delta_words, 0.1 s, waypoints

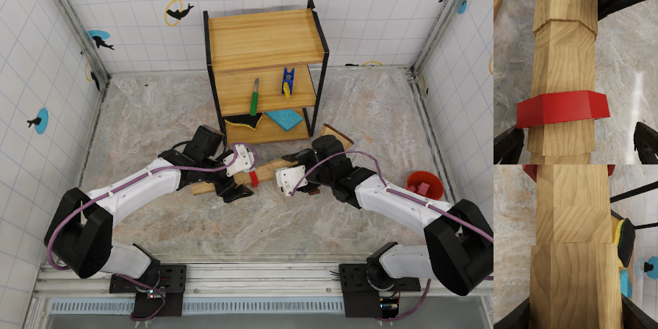R 81 830 458, -60 62 50, -17 -71 68, 54. L -36 826 417, 66 74 14, 25 -4 -97, 82. Camera 951, -3 87 49, 100 4 0

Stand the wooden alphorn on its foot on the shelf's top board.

R left 5 up 2 near 3 ccw 1 tipleft 1 close 12 L left 1 down 2 away 5 tipaway 1 tipleft 1 open 1
